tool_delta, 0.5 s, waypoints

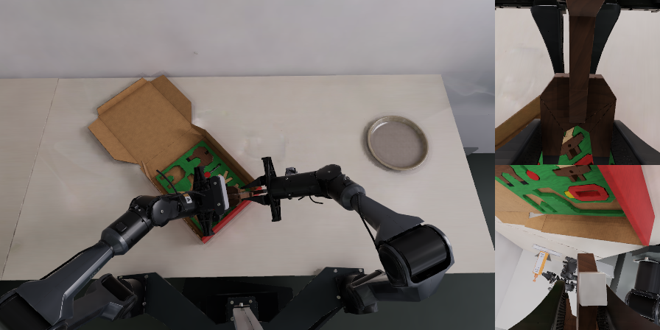R 2 799 240, -87 50 2, 16 32 -94, 22. L -60 770 218, 59 74 33, 15 31 -94, 51. Camera 956, 0 93 37, 100 0 0

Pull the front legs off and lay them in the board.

R497501499500496500478 L500499499501500499460
